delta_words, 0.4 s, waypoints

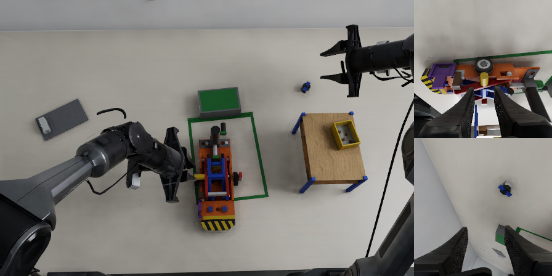R 300 722 517, -58 73 36, 4 47 -88, 50. L -40 764 253, 49 87 2, -3 -1 100, 27. Camera 850, 0 91 41, 100 0 0

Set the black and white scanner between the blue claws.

R right 1 down 14 near 3 tipnear 12 cw 15 tipleft 9 open 1
